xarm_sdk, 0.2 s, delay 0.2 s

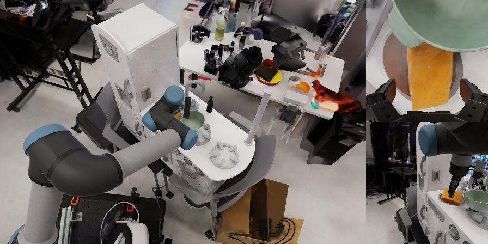R 751 -162 330, 33 20 -92, -93 -11 -35, 78. Camera 47 -404 1304, 56 14 -81, 24 -97 -1
arm.set_servo_cartesian([751.0, -162.2, 329.9, -159.0, 8.6, -80.1])
arm.set_gripper_position(783)

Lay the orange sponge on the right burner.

arm.set_servo_cartesian([757.9, -156.1, 306.6, -158.6, 8.6, -81.0])
arm.set_gripper_position(780)
